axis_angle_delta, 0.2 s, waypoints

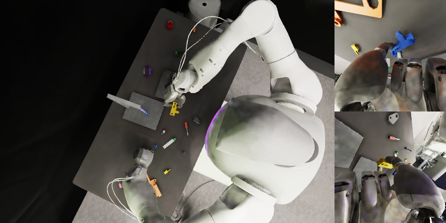R 364 -19 138, -34 21 -92, -94 -13 32, 20, tips -50 -73 198, -48 -99 197, -29 -70 100, -9 -76 95, 8 -85 85. L 383 285 43, 12 3 -99, 32 -95 1, 19, tips -44 83 192, -43 110 193, -23 78 97, -4 79 90, 17 85 83. Camera 347 107 1089, 4 -9 -100, -90 -44 0

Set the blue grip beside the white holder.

right position: 0.0 0.0 0.0; rotation: -0.10 0.51 0.85 0.1; gripper: 0.0; thumb: 0.0 0.0 0.0; index: 0.0 0.0 0.0
left position: 0.2 0.0 1.6; rotation: 0.04 -0.44 0.90 0.1; gripper: 0.0
